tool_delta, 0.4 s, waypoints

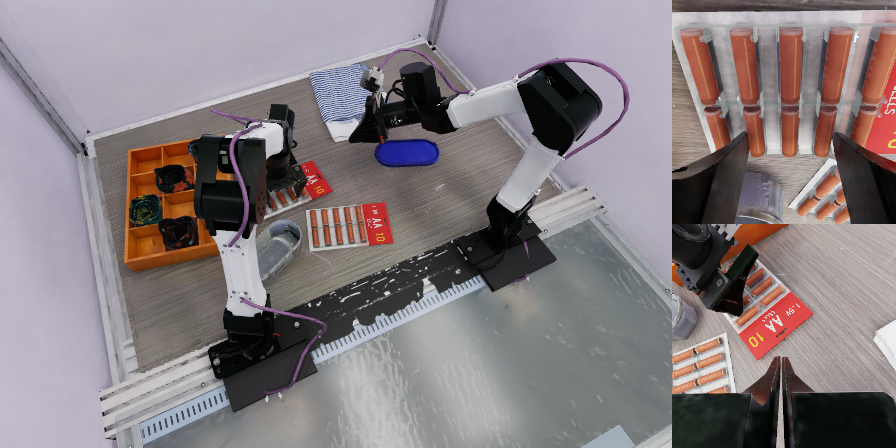R 41 737 689, -94 33 7, 15 25 95, 0. L -140 844 588, -16 96 22, 88 4 48, 71. Camera 873, 0 86 51, 100 0 0

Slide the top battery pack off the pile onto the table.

R478484563526502480500 L503505504496501502511
